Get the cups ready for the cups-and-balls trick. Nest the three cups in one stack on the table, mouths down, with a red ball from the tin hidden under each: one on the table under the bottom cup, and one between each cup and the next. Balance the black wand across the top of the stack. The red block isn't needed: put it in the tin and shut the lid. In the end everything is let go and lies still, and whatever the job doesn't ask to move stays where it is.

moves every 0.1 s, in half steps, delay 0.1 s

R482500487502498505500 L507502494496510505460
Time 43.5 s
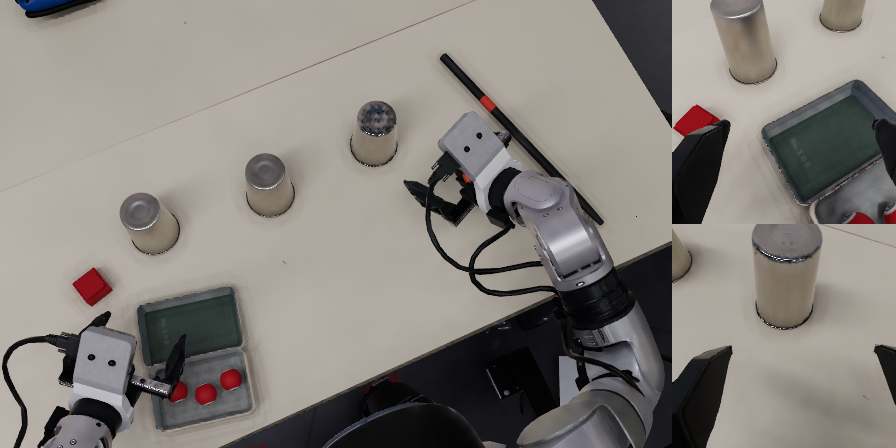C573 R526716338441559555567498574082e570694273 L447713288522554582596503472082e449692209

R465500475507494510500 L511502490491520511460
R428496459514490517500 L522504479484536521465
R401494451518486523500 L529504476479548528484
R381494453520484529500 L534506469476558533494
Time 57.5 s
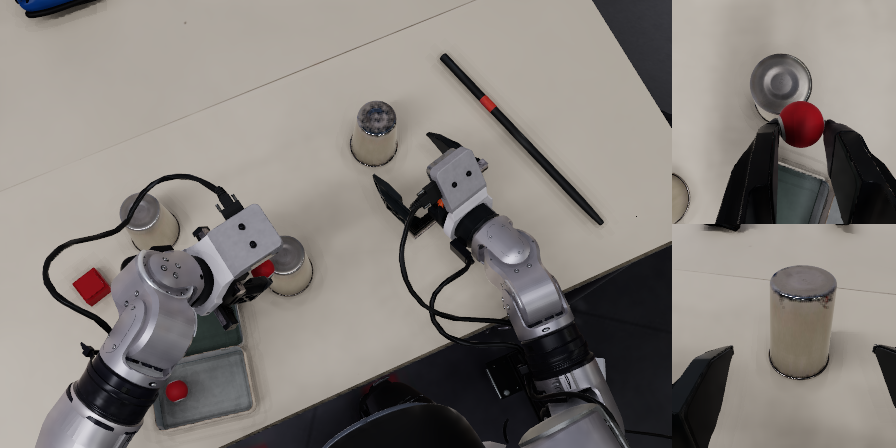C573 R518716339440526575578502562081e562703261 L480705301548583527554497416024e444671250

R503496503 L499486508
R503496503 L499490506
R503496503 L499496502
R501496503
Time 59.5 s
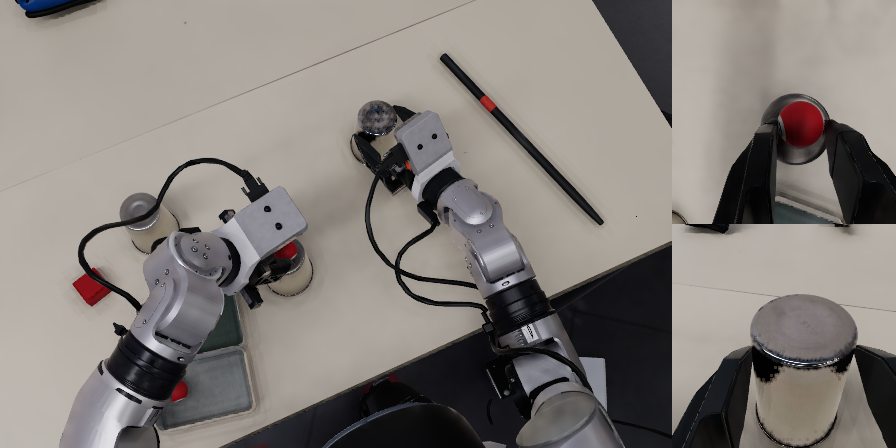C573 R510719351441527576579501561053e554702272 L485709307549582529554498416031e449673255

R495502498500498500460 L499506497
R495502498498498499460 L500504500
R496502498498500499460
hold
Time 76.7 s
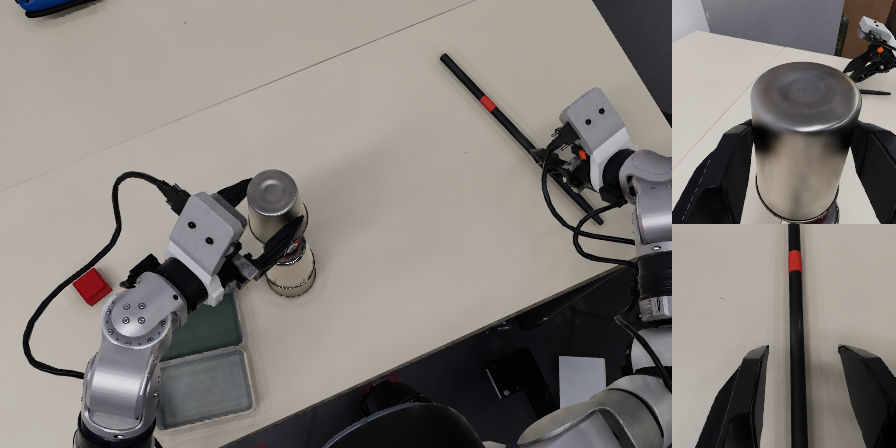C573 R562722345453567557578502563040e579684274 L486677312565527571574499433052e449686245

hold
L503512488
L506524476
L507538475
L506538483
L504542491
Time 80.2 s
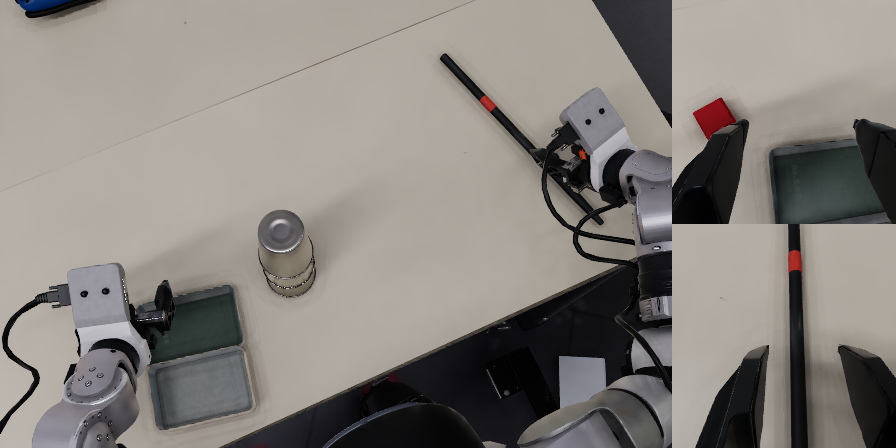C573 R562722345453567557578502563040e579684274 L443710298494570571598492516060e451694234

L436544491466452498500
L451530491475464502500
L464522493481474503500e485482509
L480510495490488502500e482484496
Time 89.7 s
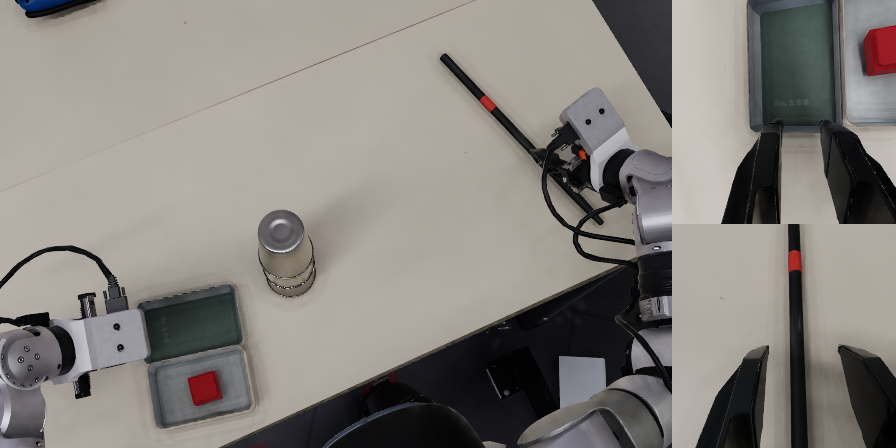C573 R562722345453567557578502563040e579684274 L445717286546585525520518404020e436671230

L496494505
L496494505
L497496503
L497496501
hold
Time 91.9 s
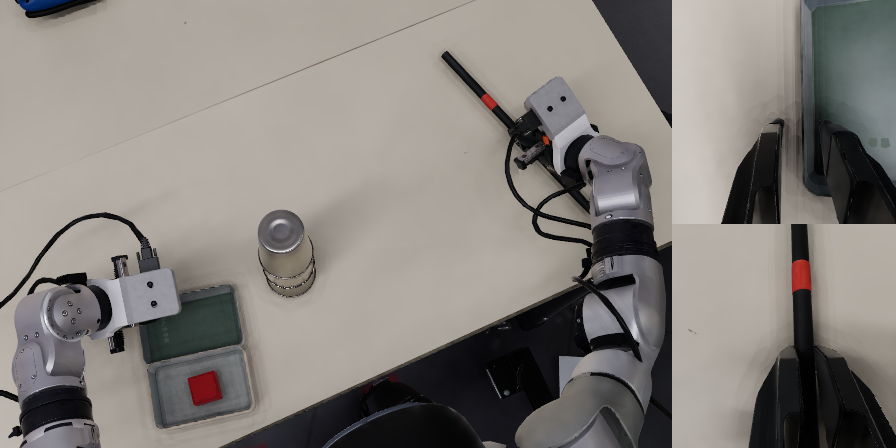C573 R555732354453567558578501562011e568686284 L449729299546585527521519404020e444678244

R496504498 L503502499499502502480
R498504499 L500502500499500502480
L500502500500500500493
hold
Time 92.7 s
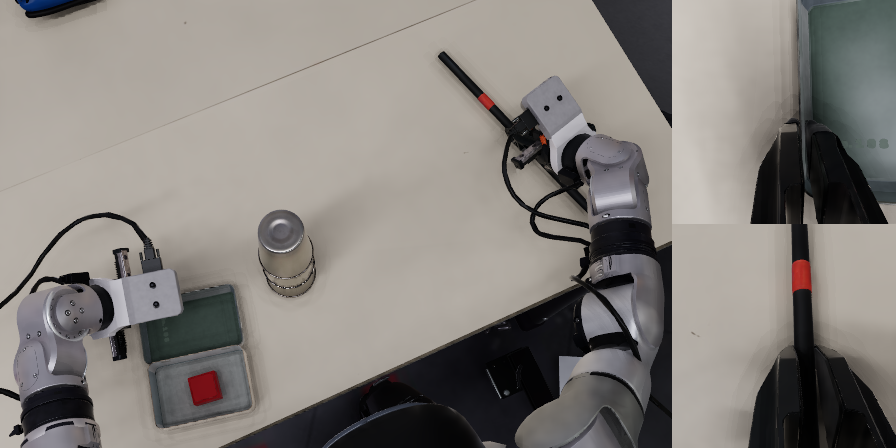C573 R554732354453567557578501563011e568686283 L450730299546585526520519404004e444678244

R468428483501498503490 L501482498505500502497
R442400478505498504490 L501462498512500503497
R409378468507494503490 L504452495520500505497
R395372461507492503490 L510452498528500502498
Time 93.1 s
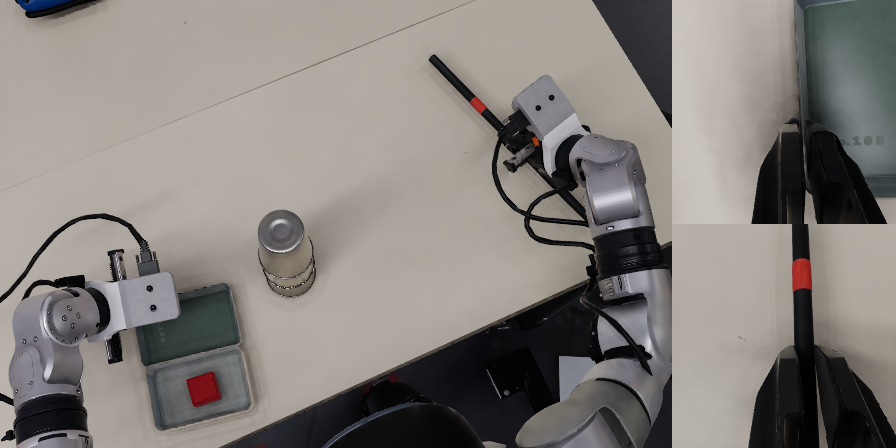C573 R549723349453569555577502564011e572686281 L448727298543585530520523405003e441677240

R394378448505486502490 L513454495540502505498
R394384444504482502490 L517454497549504504499
R391398429502470501490 L512452492555502509499
R393410421502460501490 L517452492559504509499
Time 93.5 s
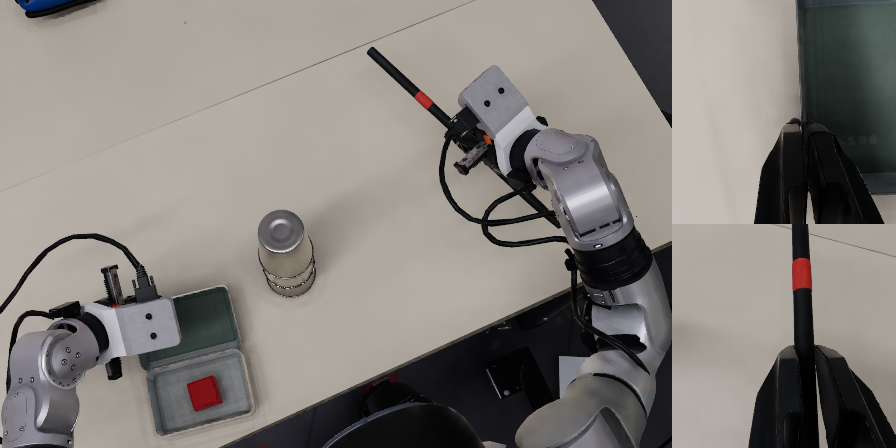C573 R529703341447568552571501571011e569684284 L449721297539578548520544413002e437675229

R392424410500448500490 L515454487560504512499
R387430401498436499490 L515456485559506511499
R387438395497428501490 L514460482558504513499
R393448393496424500490 L514462478558504513499
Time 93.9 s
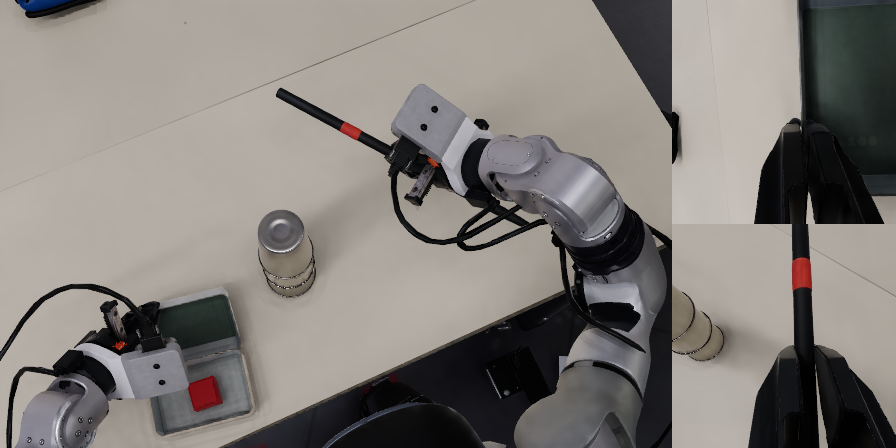C573 R510688326434567534545499589011e565675292 L449715294534560572516572433002e437673216

R408458406497430501490 L513466475558504513499
R421464418499436502490e481438518 L513472471558504513499
R446476445499454502490e491450509 L512480468558504513499
R460480462498468504490 L511486466557502515499
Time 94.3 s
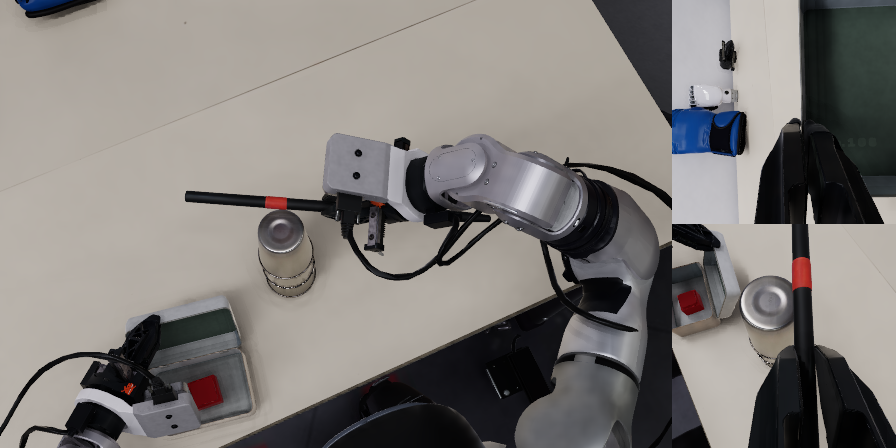C573 R495681310427569504505499600011e560665296 L451710289531533589510592462002e439673208

R477486479498482505490 L510492463555502514499
R487486494500494504490 L507500459553502515499
R493486501 L507504459550502516499
R494484504502500505490e507484499 L507510459545500516499
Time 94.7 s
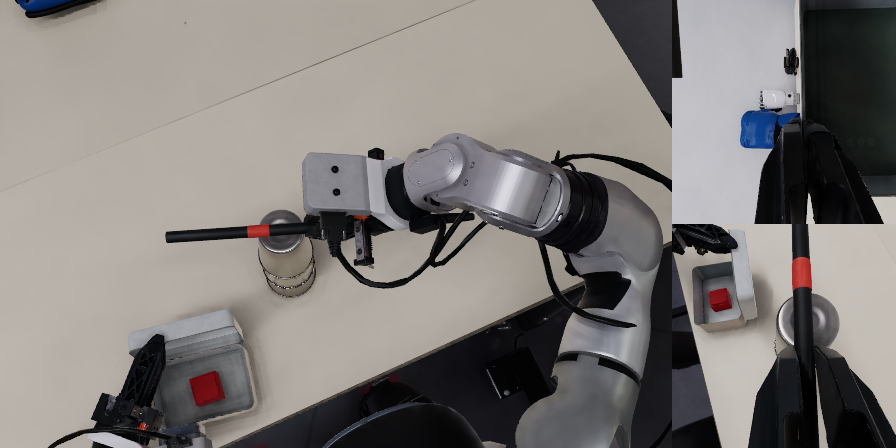C573 R491681306428569494494502600011e560662297 L453707284530502595503600497002e442679204

R496484505502500505490e510484498 L505512465534500513499
R494482504501500507490 L504514471525500509499
R493488501501500507490 L503514479510500507499
R497490503 L501514487
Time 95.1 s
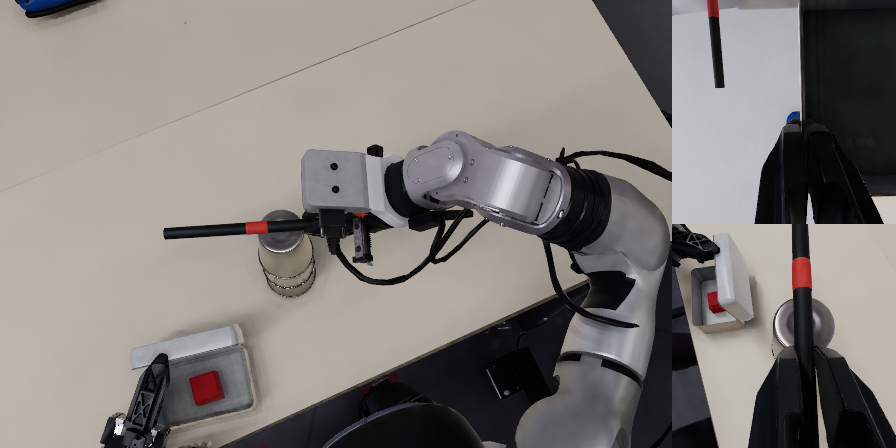C573 R491680306427569495494501600011e560660297 L454707279531481593498598521002e445684204

R499494502 L501512492
R500498500 L501512494494500499499
L501512494494500499499
L501512494494500499499
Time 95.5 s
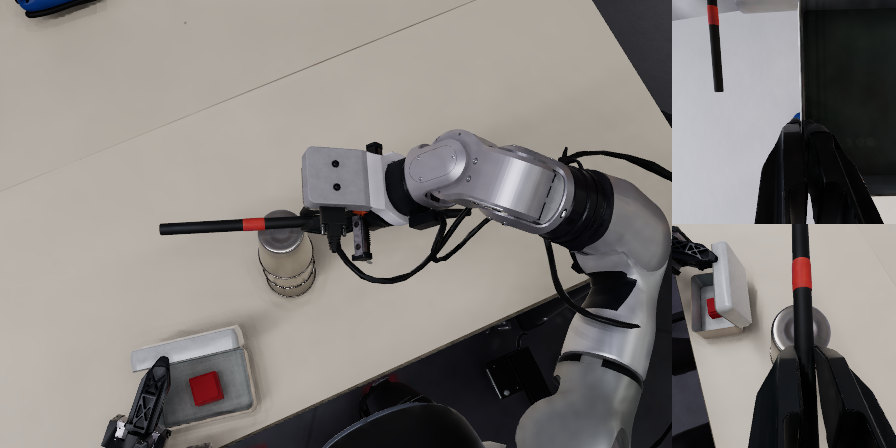C573 R491679307426567495494500600011e560660297 L454707279531480593496597522002e446685204

L501512494
L500512496
L499508497
L499508497
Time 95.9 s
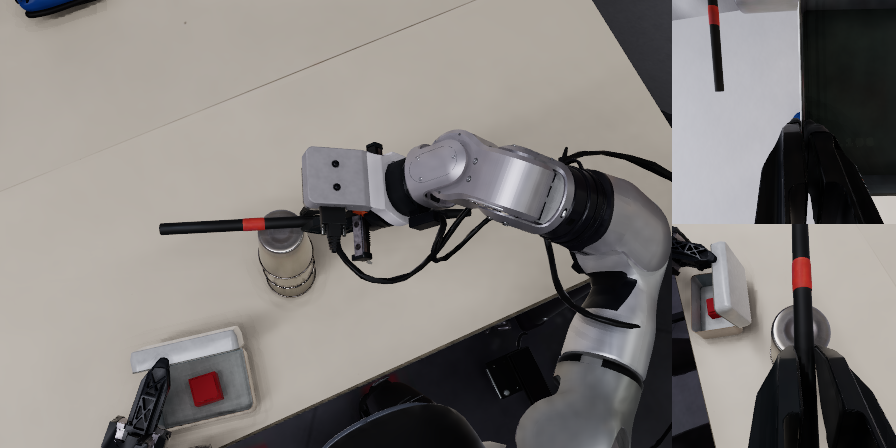C573 R491679307426567495494501600011e560660297 L454707279531480593496597522002e446685203

L501506498
R485506500 L501506498497500501531
R470512499 L501506498497500501531
R461520500 L500500500500500500521
R463526503 L501486503507500499500
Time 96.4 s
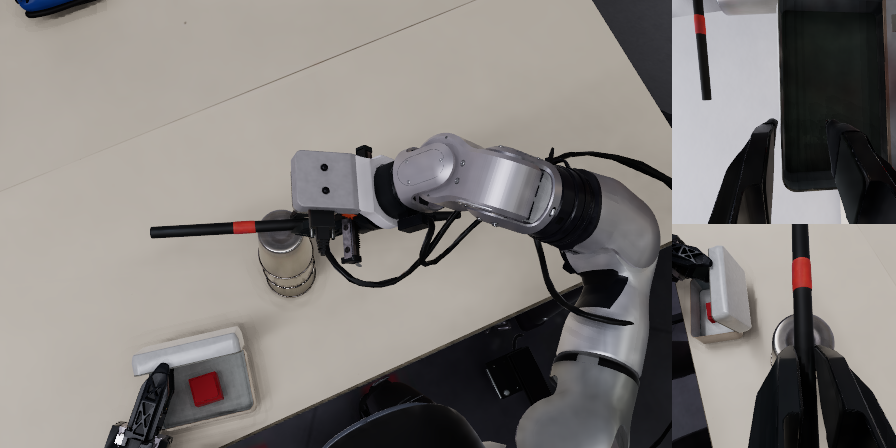C573 R487681306426567495494501600011e558661298 L454710278531485594496598517029e446685203

R477526503 L501488507496500498500
R487524505 L501490512485500495500
R497516503 L503494519463500490500
R496506500e502494501 L504496526449498486500
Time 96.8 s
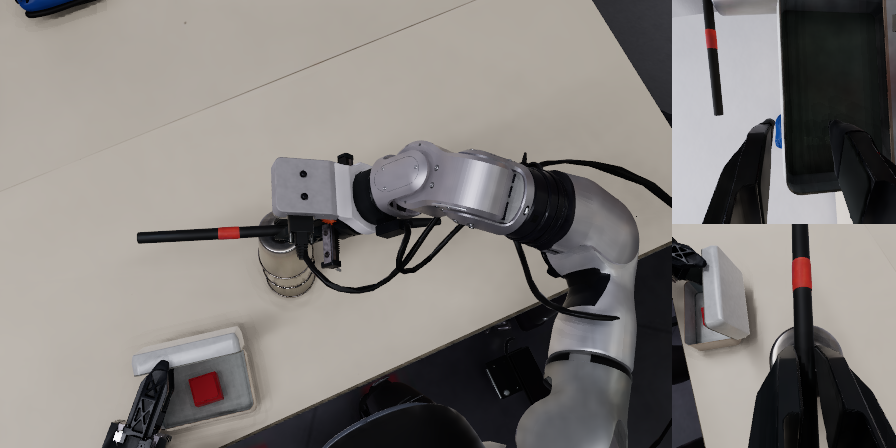C573 R484685306426567494494502600011e555663298 L454710279531492595496599510031e445682203

R496500500502498501522e502490501 L511494529440498482500
R498498499500498500522 L511494529439498479500
R497498497500498500517 L511496525445498482500
L510498522451498482500
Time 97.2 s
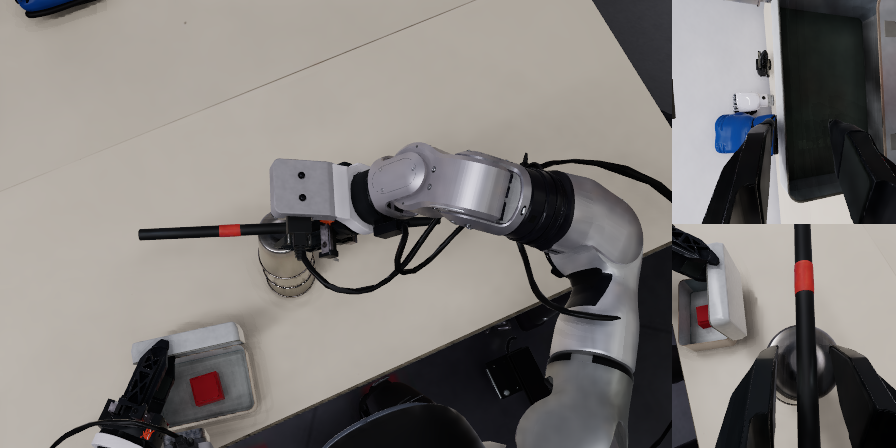C573 R484686307426567495494500600030e555663298 L454711283531524592503597474031e441673203

L508498517465498486500
L506496511474498490500
R500480500 L507500494487500494500
R500464500 L510504478
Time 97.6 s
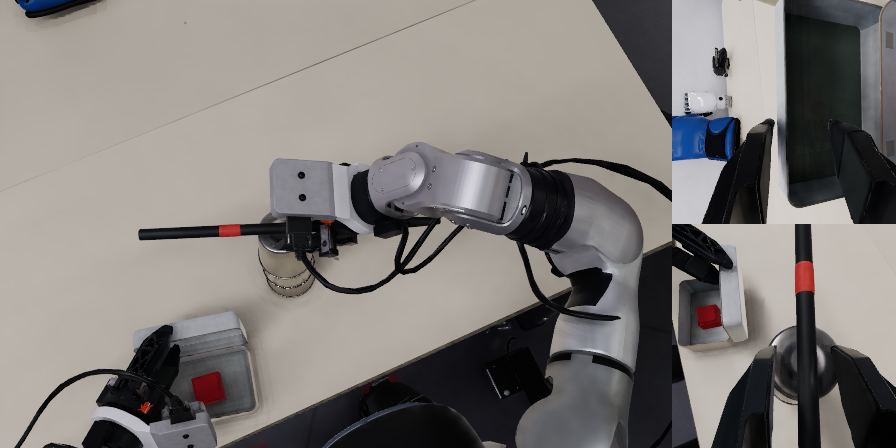C573 R484685307426567495494500600031e555662298 L455711285532541586509588454031e439669205

R506450507 L510506467
R514450513 L511508461
R534448533498502499540 L510512458
R552448550498502499540 L511516457
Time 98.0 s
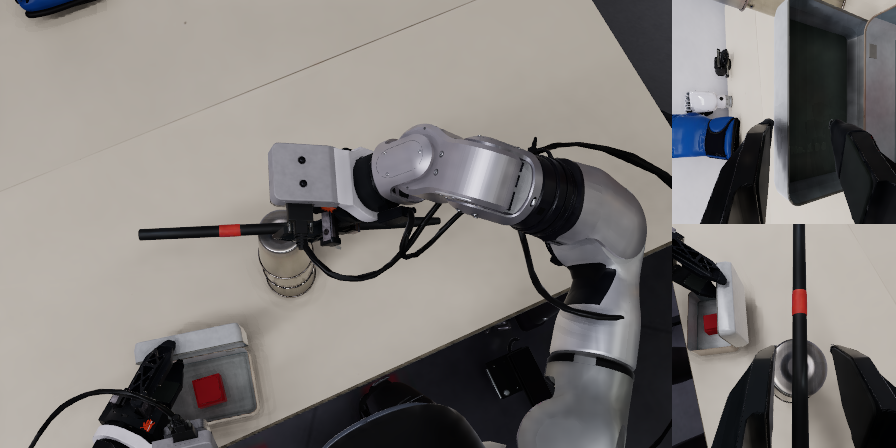C573 R485676307426567494492500600038e555657298 L456710280532539586511589456032e439666203

R559452564501504498536 L511522457
R554458560501502498517 L509528456495500502500
R542474547499502497507 L509530456492500503500
R532484536 L510530454492500503500
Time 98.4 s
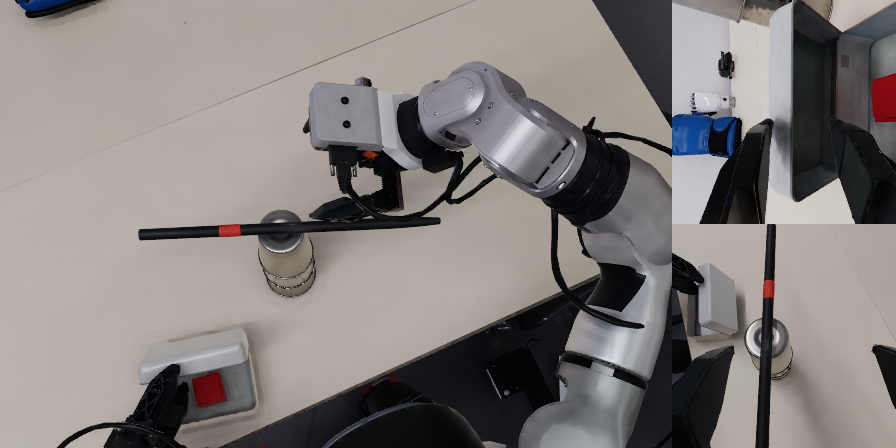C573 R493667316426567494493501600080e559649296 L458711274532537587512590458033e440662201

R520494520 L508518453492502503500
R511500514 L508496462
R506502507 L508472468e498446514
R502502505 L504454476e497422547
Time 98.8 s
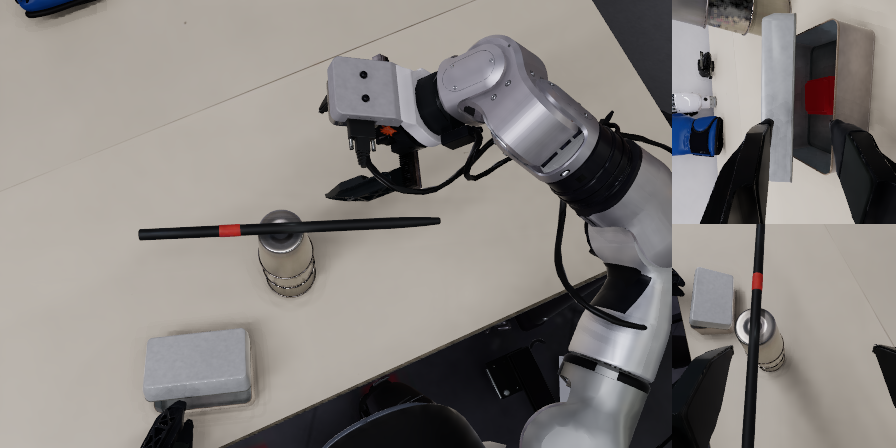C573 R496665319426567494493502600081e560648296 L459715264532544584509587452032e440656201

R503502503 L479440493505500498540
R503502503 L453436503506496496540
R503502503 L425450501502492495536e511446558
L410460506500492496517e507474527
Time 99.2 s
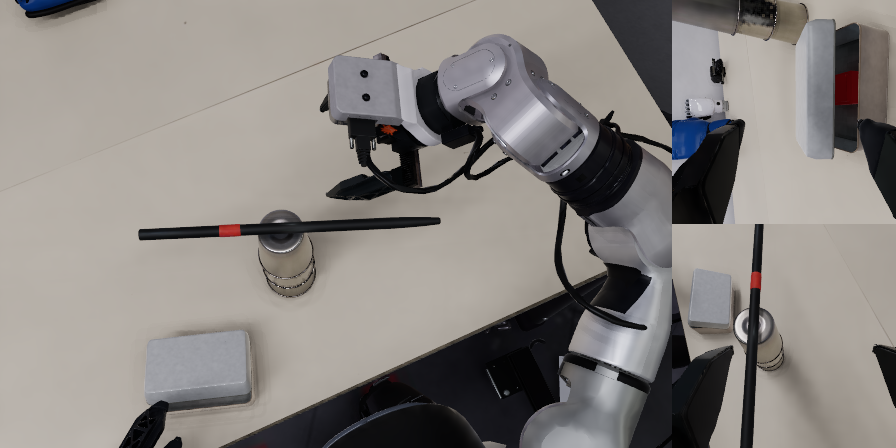C573 R496665319426567494494502600081e560648296 L455706263534542584506588453070e440643211

L420470508502492496506
L438476507
L465488504
L481492503
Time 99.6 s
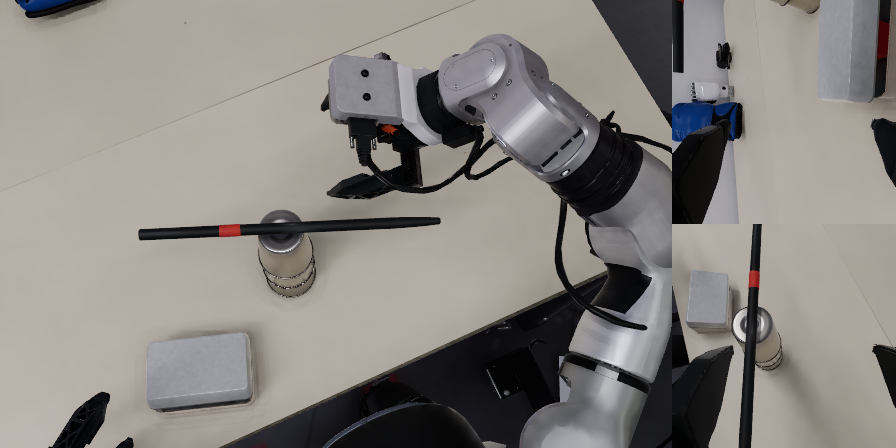C573 R496665319426567495494501600081e560648296 L444701263533541585509588453081e441640214

L491498500
L491500500e500504489
L491500500
L490502498
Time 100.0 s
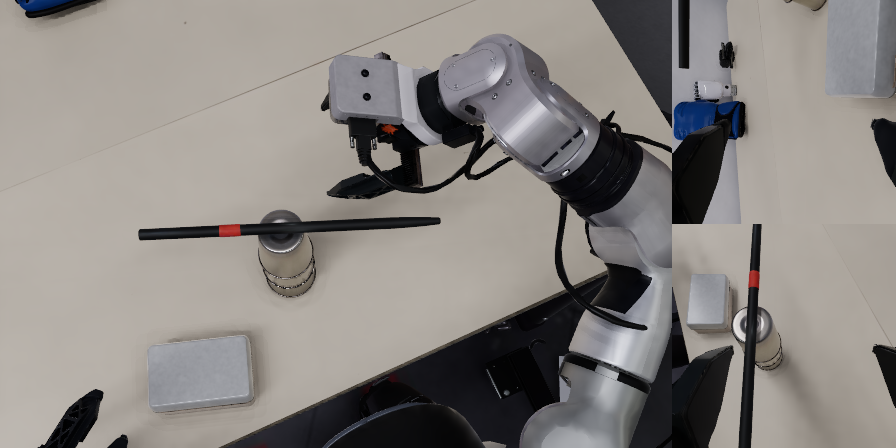C573 R496665319426567495494501600081e560648296 L443700264533540585509589454081e441640213

L494504495
L496500498
hold
hold
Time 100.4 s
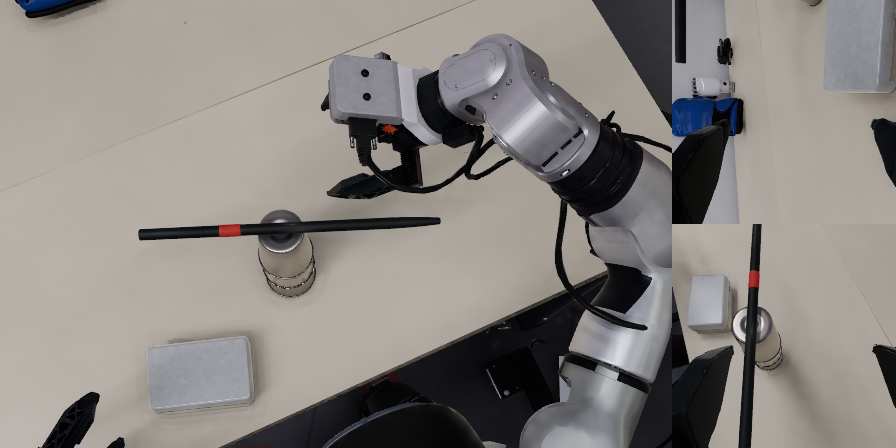C573 R496665319426567495494501600081e560648296 L442701263532541585510588453081e441641213

hold
hold
hold
hold
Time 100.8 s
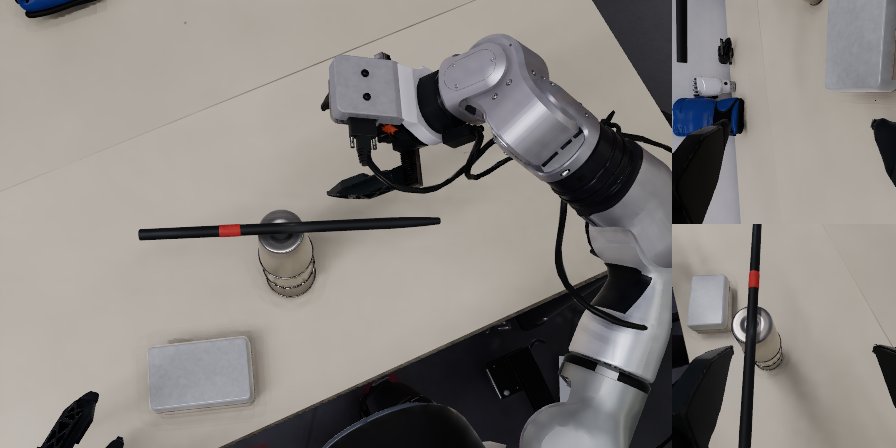C573 R496665319426567495494501600081e560648296 L442700263532541585509588454081e441641213

hold
hold
hold
hold
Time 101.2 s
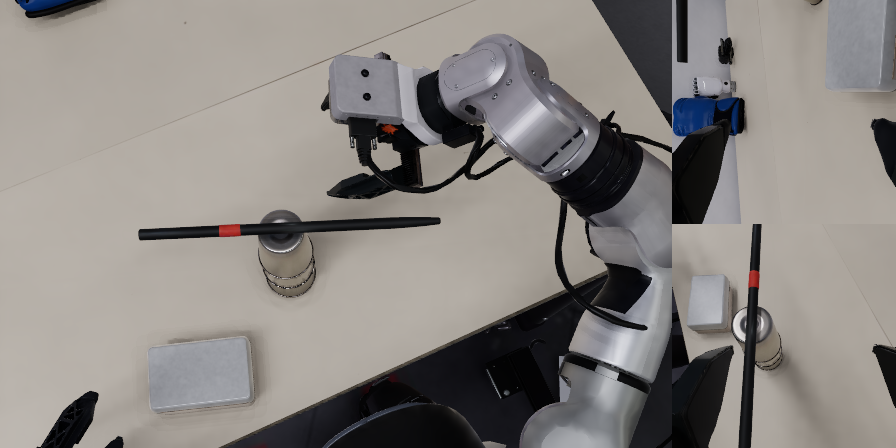C573 R496665319426567495494501600081e560648296 L442700264532541585509588454081e441641213

hold
hold
hold
hold
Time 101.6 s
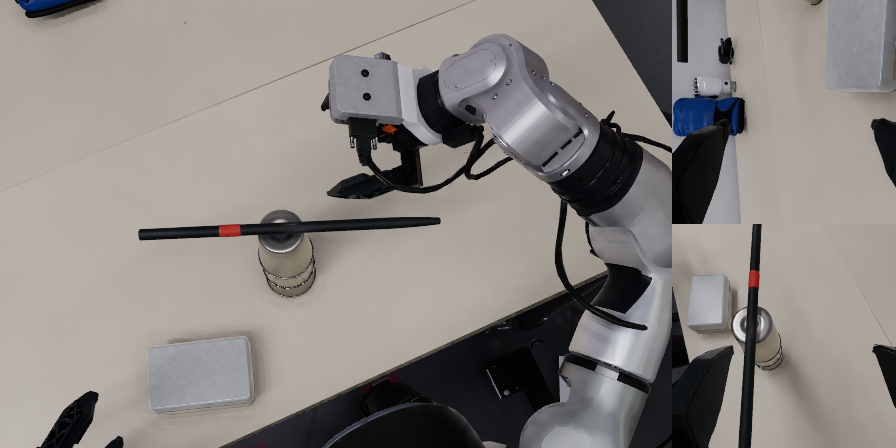C573 R496665319426567495494501600081e560648296 L442700264532541585509588454081e441641213

hold
hold
hold
hold
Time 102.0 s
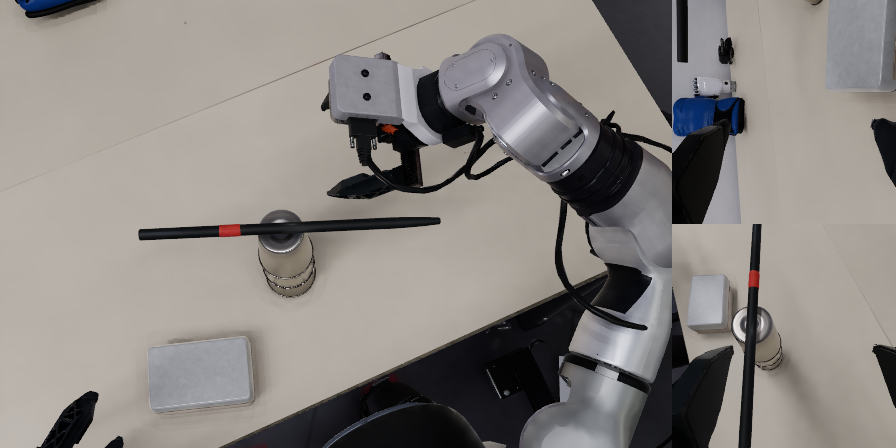C573 R496665319426567495494501600081e560648296 L442700264532541585509588454081e441641213

done
